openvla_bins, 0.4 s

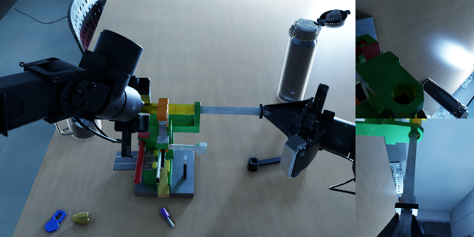R 169 -13 676, -85 -34 40, 0 -76 -65, 10. L -58 -19 679, 28 7 96, 3 -100 7, 19. Camera 600, 0 -76 -65

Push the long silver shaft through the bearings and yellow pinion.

118 128 128 128 128 128 0 128 128 128 128 128 128 0
